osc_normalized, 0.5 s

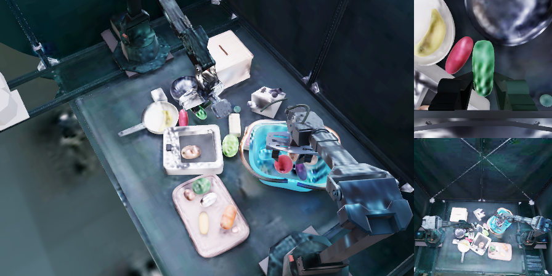R 145 -200 74, 4 3 -100, -75 66 -1, 55. L 29 105 50, -11 3 -99, 99 12 -11, 27. Camera -302 -458 957, 28 43 -86, 84 -54 0

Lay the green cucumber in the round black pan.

[0.195, -0.027, 0.610, 0.000, -0.001, 0.002, -1.00, 0.038, 0.416, 0.103, 0.002, -0.003, -0.833, 1.00]
